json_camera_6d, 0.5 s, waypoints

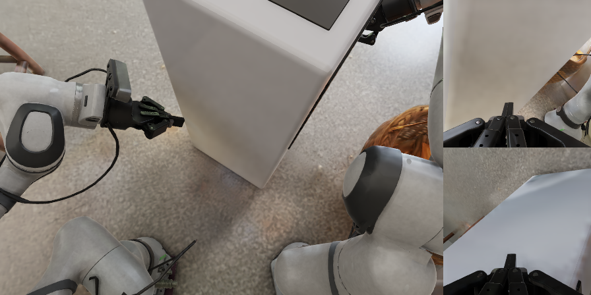R 260 -272 735, -74 22 63, 49 82 30, 0. L -101 -60 727, 87 12 48, 29 68 -68, 0. Camera 1074, -2 -31 -95
{"right": {"position": [0.260, -0.272, 0.735], "rotation": [0.450, -0.537, 0.714, 0.494, 0.816, 0.302], "gripper": 0.000}, "left": {"position": [-0.101, -0.060, 0.727], "rotation": [0.407, -0.724, -0.557, 0.287, 0.680, -0.675], "gripper": 0.000}}

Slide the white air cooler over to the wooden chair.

{"right": {"position": [0.260, -0.234, 0.723], "rotation": [0.446, -0.536, 0.717, 0.504, 0.812, 0.294], "gripper": 0.000}, "left": {"position": [-0.094, -0.096, 0.737], "rotation": [0.406, -0.723, -0.559, 0.289, 0.682, -0.672], "gripper": 0.000}}
